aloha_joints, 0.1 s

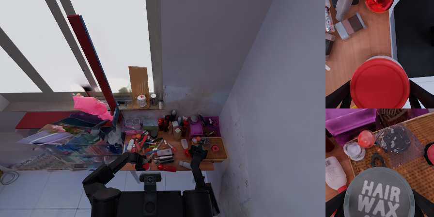R joints -4 21 8 -112 -5 -36 73, 413 -336 141, 64 -30 -71, -42 -91 1, 78. L joints 29 -35 -53 95 40 -50 -65, 321 104 46, -2 -36 -93, -100 8 -1, 69. Camera -74 -65 1241, 64 1 -77, -1 -100 -2
[0.507, -0.603, -0.922, 1.660, 0.701, -0.867, -1.133, 0.69, -0.073, 0.359, 0.136, -1.948, -0.082, -0.635, 1.275, 0.78]

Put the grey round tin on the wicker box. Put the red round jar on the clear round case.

[0.500, -0.599, -0.926, 1.638, 0.693, -0.874, -1.121, 0.58, -0.032, 0.396, 0.036, -1.942, -0.109, -0.678, 1.263, 0.67]
